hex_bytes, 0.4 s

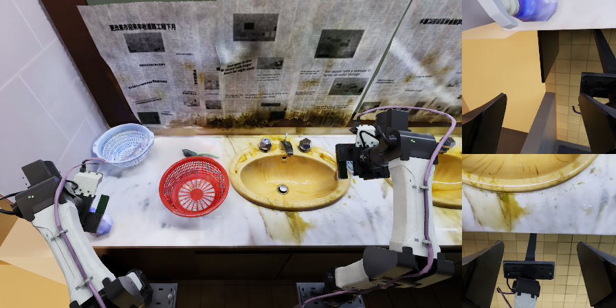R 379 581 407, -2 88 48, 100 1 2, 87. L -431 632 268, -26 91 32, 95 29 -7, 86. Camera 888, 1 76 65, 100 -1 0

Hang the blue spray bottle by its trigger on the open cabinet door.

8008008008008008000007C667D9677B39544CB015
